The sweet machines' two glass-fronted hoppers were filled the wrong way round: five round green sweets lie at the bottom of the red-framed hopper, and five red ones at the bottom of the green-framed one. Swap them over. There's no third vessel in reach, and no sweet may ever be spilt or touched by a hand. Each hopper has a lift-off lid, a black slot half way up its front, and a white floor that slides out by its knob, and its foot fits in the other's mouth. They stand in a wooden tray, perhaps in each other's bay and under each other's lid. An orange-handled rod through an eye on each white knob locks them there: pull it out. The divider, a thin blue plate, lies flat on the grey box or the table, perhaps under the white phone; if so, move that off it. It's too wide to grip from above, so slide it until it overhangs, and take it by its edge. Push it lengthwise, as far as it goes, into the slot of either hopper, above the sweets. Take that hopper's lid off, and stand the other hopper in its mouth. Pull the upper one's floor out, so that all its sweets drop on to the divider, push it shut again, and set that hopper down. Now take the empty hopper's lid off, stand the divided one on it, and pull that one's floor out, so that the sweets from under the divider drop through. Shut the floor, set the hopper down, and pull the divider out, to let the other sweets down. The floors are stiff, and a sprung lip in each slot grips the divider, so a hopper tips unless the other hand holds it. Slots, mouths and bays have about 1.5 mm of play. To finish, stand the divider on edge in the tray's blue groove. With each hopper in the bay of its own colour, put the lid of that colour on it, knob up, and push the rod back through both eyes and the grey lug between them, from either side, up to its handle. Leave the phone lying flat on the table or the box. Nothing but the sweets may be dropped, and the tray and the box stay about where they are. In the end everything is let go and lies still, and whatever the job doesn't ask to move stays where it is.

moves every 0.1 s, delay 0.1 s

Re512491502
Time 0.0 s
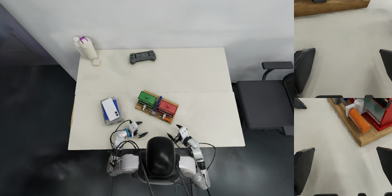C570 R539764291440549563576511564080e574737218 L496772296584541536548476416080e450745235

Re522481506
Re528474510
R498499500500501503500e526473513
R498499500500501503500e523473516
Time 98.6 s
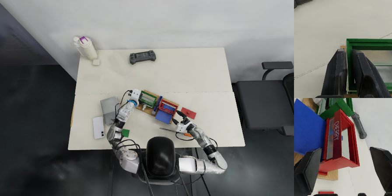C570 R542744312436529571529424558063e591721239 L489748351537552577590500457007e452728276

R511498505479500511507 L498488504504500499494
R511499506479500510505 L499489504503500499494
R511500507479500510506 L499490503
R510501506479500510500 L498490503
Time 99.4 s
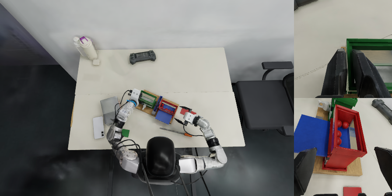C570 R547745315424541551541470586074e591719247 L489747351537551578590501457007e451728276

R505503506486501507500 L499491503
R505504506486501506500 L499491503
R503503506486500506500 L499491503
R503502507487501506500 L499492503
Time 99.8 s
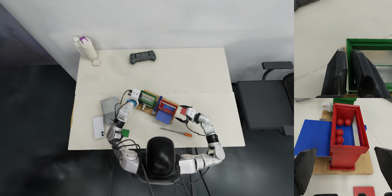C570 R547746317420542542543491590074e589720252 L489746352537551578590501457007e451728276

R504502504492501503500 L499494502
R503501502496501501500 L499496501
R502498502 L500497501
R502497503 L500498501
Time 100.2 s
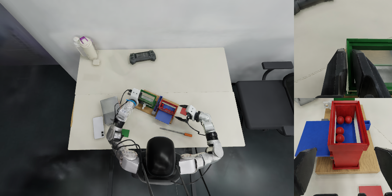C570 R547748317418543538543502590074e588721254 L489745352536550579590501457007e451728276

R502496503 L500498501
R502496503 L500498501
R502496503
R502496503
R502496503
R502496503
R502496503
R501496503
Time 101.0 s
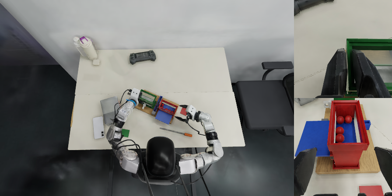C570 R547748317418543538543503590074e588721255 L489745352537549579590501457007e451727276

R501497502
R501498501
R501499501
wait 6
R493503504 L501502499
R485506508 L502503498499500500494
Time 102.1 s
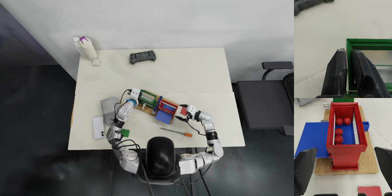C570 R547747318418543539544502590074e588721255 L489745352537549579590501457007e451727276

R481510509 L503505497
R483512507 L504507496498500501494
R488510505 L504506496
R490508504 L504507497
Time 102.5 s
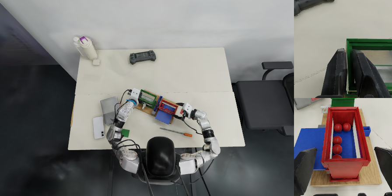C570 R542749321418542539544502590074e586724258 L489745352536549579591501458007e451728276

R491508503 L504508497
R491507503 L504508497
R494505501 L503507498
R496503500 L502508498
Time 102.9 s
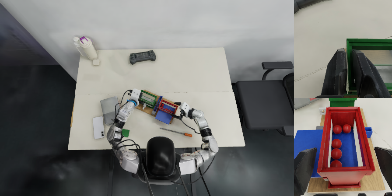C570 R539751323418542539544502590074e584725260 L489746352536550579590501457007e452728276

R497502499 L501510498
R497502499500499499460 L500512498498500499494
R497501499501499499460 L501512498
R497501499501499499460 L502509498
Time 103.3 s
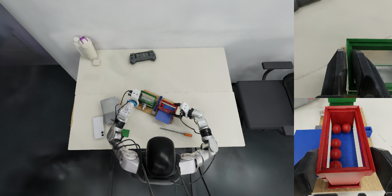C570 R539751323419543539544502590060e584725260 L489748352536550579591501458007e452729276

R497501499501499499460 L501508498
R497501499500499499460 L502508497
R497501499500499500460 L502508497
R497501499 L502508497
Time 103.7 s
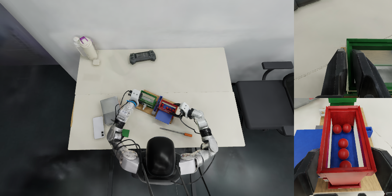C570 R539751323419543539544502590058e584725260 L489748352537549579590500457007e452729276

R498501499 L502508497
R498501499 L502508497
R498501499 L502508497
R498501500 L502508497
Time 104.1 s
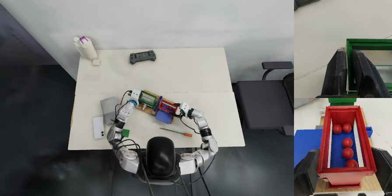C570 R539751323419543539544502590058e584725260 L489748352537549579590500457007e452729276

R498501500 L502508497
R498501500 L502508497
R498501499 L502508497
R497501499 L502508497
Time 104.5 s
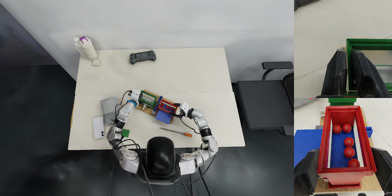C570 R539751323418543539544502590058e584725260 L489748352537549579590500457007e452729276

R497501499 L502508497
R497501499 L502508497
R497501499 L502508497
R497501499 L502506497
R497501499 L501504496
R497501499 L501504496
R498501499 L501504496
R498501499 L501506497
R498501499 L501508498
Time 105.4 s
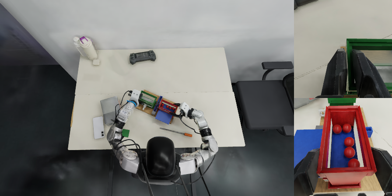C570 R539751323418543539544502590058e584725260 L489748351537550578590500457007e452729276

R498501499 L501507498
R498501499 L501506499
R498501499 L501506498
R498501499 L501506498
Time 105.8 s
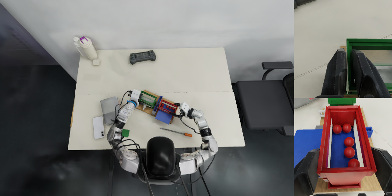C570 R539751323418543539544502590058e584725260 L489749351537550578591500457007e452729275

R498501499 L501505498
R498501499 L501505498
R498501499 L501505498
R498501499 L501505498
R498501499 L501504498
R498501499 L501504498
R497501499 L501504498
R498501499 L501504498
R498501499 L501504498
R498501499 L501504498
R498501499 L501504499
R498501499 L501504499
R498501499 L500504499
R498501499 L500503499
R497501499 L500504499
R498501499 L500504499
R498501499 L500503499
R498501499 L500504499
R498501499 L500504499
R498501499 L500504499
R498501499 L500504499
R498501499 L500503499499500500520
R498501499 L500503499499500500520
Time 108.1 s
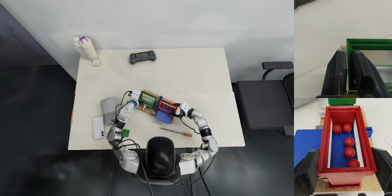C570 R539751323418543539544502590058e584725260 L489749351537550579591500458009e452730275

R498501499 L500503499499500500515
R498501499 L499503499
R497501499 L499503499
R498501499 L499503499
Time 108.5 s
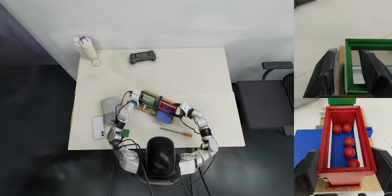C570 R539751323418543539544502590058e584725260 L490749351537549579590500457026e452730275

R498501499 L499503499
R498501499 L498503499
R498501499 L498503499
R498493499 L497491496
R498485499 L496478493
R497474500 L498472487503500498500
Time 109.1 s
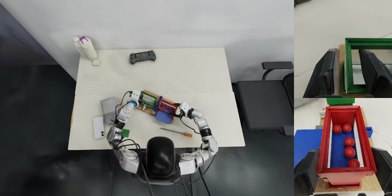C570 R539751323419544539544502590058e585724260 L489749350537551578590500457026e451730275

R496464501 L500469485508500495500
R493455502502499502490 L503478482513500493500
R493452502502499502490 L504484481517500492500
R494462501 L503486487516500494500
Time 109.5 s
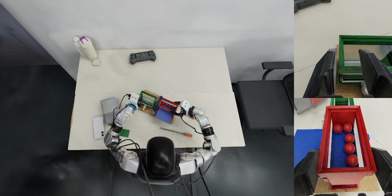C570 R538741323420546538544502590058e586720262 L489744344540544580590498457026e447731270

R494463501 L502483490516500495506
R494459501 L503486489516500495506
R494454502 L503491486515500494500
R486458505 L503490485516500494500
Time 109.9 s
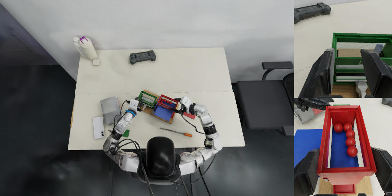C570 R536728324420545538544502590058e586714265 L489743339541529586590498457031e446736261

R479463508 L503491484517500494500
R477469509 L503491484516500495500
R474484511 L504493483516500495500
R469495514 L504495482516500495500
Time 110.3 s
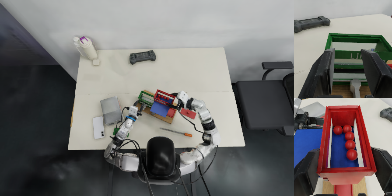C570 R529716327419544538543501590058e582709272 L490742333542511590591497458031e447741252

R467498516 L504497482515501495500
R468501518 L503500480516501495500
R469503518502502500490 L503502479516501494500
R475503514 L503502481514500495500
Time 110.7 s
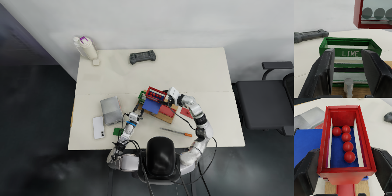C570 R516718332419545537543503590058e574710280 L490742327542492591591497458031e450745244

R480500513503502500490 L503500489508501498500
R482498512503501500490 L503499494503501500500
R482497511503500501490 L502500497
R485496509503500501490 L502501497
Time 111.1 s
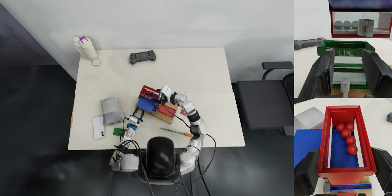C570 R509721336420546538544504590058e568711283 L491742324541483590591498458031e453747241

R489495507504500501490 L502500497
R493496505504500501490 L502500497
R495496503504499502490 L502500497
R495498503504499502490 L502500497
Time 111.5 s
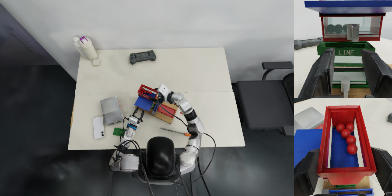C570 R506723338420547538545503589058e565712285 L491743323541483590591498458031e453747241

R495500502503499501490 L502500497
R495500502503499501490 L502500498
R496497502503499502490 L502499498
R497495501503499502490 L502499499
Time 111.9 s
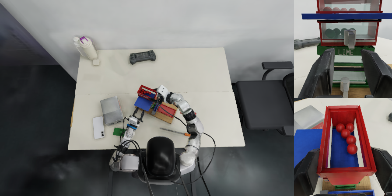C570 R505726339420547538545503589058e564713285 L491743323541483590591498458031e453747241

R497493501503499502490 L502500499
R497492500503499501490 L502500498
R497491500503499501490 L502500499
R496492500503499501490 L502500499
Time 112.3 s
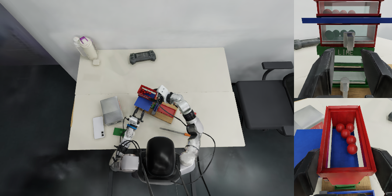C570 R505727339420546539545503589058e564714285 L491743323541483589591498458031e453747241

R496491500503499501490 L502500499
R496491500503499502490 L501500499
R497491500503499502490
R496491500503498502490
R496491500503498502490
R497491500503499501490
R497491500503499501490
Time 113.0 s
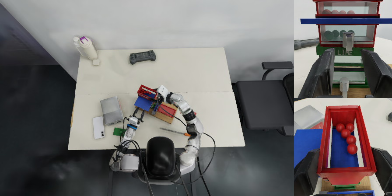C570 R505727339420546539545503589058e564714285 L491743323542483589591498458031e453747241

R497491500503499501490
R497491500503499502490
R497491500503499502490
R497491500503499502490
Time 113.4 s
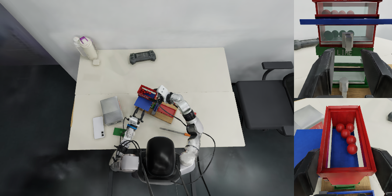C570 R505727339420546539545503589058e564714285 L491743323542483589590498457031e453747241

R497491500502499502490
R497491500502499502490
R497491500502499502490
R497491500502499501490
R497491500502499502490
R497492500502499502490
R497492500503499502490
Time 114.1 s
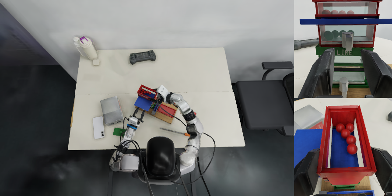C570 R505727339421546539546503589058e564714285 L491743323542483589590498457031e453747241

R497492500503499502490
R497492500502499501490
R497492500502498501490
R497492500502499501490
R497493500502499501490
R497493500503499501490
R497493499503499501490
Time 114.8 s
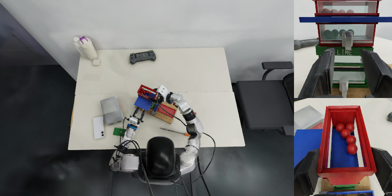C570 R505726339420546539546503589058e564713285 L491743323542483589590498457031e453747241

R497493499503499501490
R498493500
R498493500
R498493500
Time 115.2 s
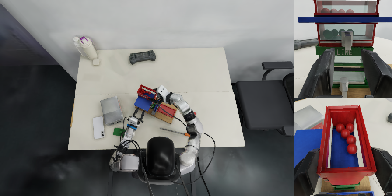C570 R505726339420546539545502589058e564714285 L491743323542483589590498457031e453747241

R498493500
R498494501501498502490
R498495502501498503490
R498497502501498503490
R498499502
R499501501
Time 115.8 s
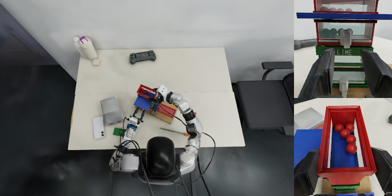C570 R505726339419544538544504590058e564714285 L491743323542483589590498457031e453747241

R499503501
R499504500
R499504499
R499504498502500501490
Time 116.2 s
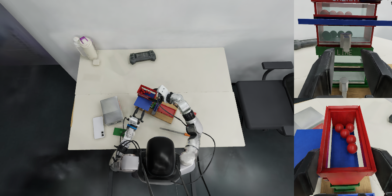C570 R505727339419544538544504590058e564715284 L491743323542483589590498457031e453747241

R499505498
R499504498
R498504499
R498504498
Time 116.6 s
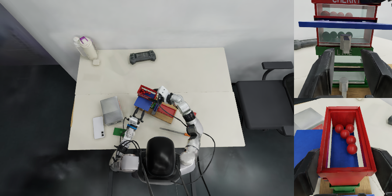C570 R505728339418542539544502590058e565716284 L491743323542483589590498457031e453747241

R499504499
R499504499
R499504499
R499504499
R499504499
R499504499
R499504499
R499504499
R499504499
R499504499
R500504499
R500504499
R500504498 L504499510
R500504499 L508499521
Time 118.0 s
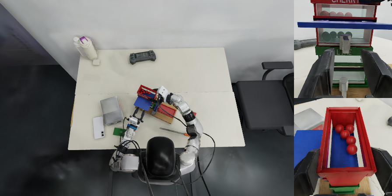C570 R505728339418541540544501590058e565716284 L491742323542483589590498457031e453747242

R500504499 L510500526
R500504498 L510503525
R500504499 L508504520
R500504499 L507503517
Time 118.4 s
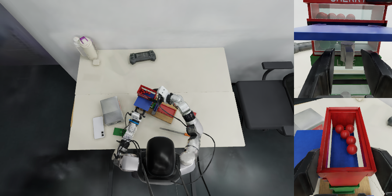C570 R505728339418541540544501590058e565716284 L495742331542482589590498457031e456748249

R500504499 L505502510
R500504499 L504501505
R500504499 L503500502
R500504499 L503498501
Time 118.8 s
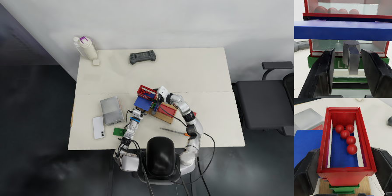C570 R505728339418541540544501590058e565716284 L495743334541484590591498458031e458749252

R500504499 L503497501500502500469
R500503499 L503497501500502500469
R500503499 L502497501501501499483
R500504499 L502497501501501499483
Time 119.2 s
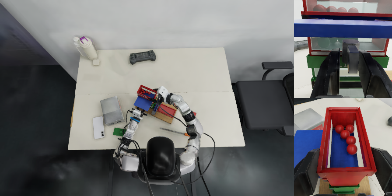C570 R505728339418541540544501590058e565716284 L496743334542484589590498457018e458749252

R500504499 L502496501501501499483
R500504499 L499497494
R500504499 L496497487
R500504499 L494496482
